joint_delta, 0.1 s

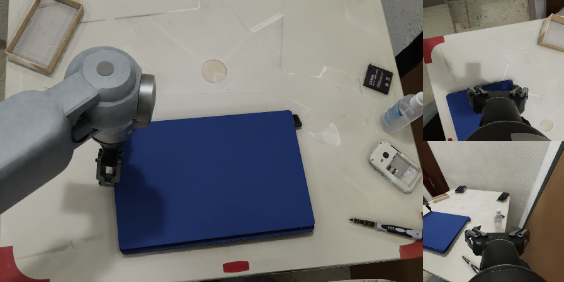R joints -121 72 70 135 21 -32 -38, 301 -329 158, 78 25 -58, 29 -96 -2, 102. L joints 35 -32 29 -113 -153 -44 -79, 345 224 11, 3 1 -100, 99 -14 3, 95. Camera 99 195 858, 30 -16 -94, -7 -99 15

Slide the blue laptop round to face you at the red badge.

L517497489494505500488497
